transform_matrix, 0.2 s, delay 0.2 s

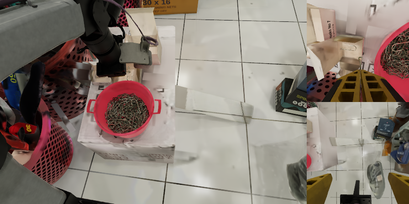R 273 -272 310, 46 2 -89, 1 -100 -1, 94. L 374 179 113, 22 -2 -98, -96 -20 -21, 0. Camera 65 3 547, 45 14 -88, 15 -99 -8
right matrix: 0.888 0.005 0.460 0.273 -0.002 -1.000 0.015 -0.272 0.460 -0.014 -0.888 0.310; gripper: 0.094
left matrix: 0.195 -0.956 0.218 0.374 -0.979 -0.204 -0.019 0.179 0.062 -0.210 -0.976 0.113; gripper: 0.000

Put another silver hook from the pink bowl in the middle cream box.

right matrix: 0.888 0.006 0.460 0.273 -0.002 -1.000 0.015 -0.271 0.460 -0.014 -0.888 0.310
left matrix: 0.105 -0.971 0.214 0.383 -0.993 -0.113 -0.028 0.181 0.051 -0.210 -0.976 0.108
